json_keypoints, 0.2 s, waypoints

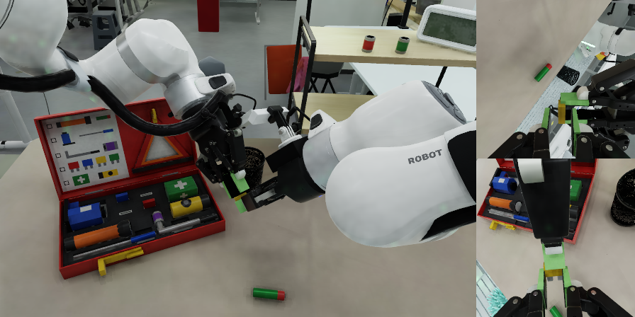R 337 -14 152, 31 57 -76, 70 -68 -23, 25. L 361 8 167, -65 -45 -61, -31 -58 76, 24. Camera -83 26 582, 79 -4 -61, -2 -100 3
{"right": {"points": [300.0, -83.0, 243.6, 320.9, 1.3, 157.7, 352.4, -29.3, 147.3]}, "left": {"points": [438.8, 62.4, 240.5, 354.2, -4.6, 183.7, 367.7, 20.7, 150.6]}}

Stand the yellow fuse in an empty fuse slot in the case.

{"right": {"points": [300.1, -83.1, 243.7, 329.7, -7.3, 154.9, 343.7, -20.8, 150.2]}, "left": {"points": [434.5, 58.7, 237.2, 350.3, -8.9, 180.4, 363.8, 16.4, 147.3]}}
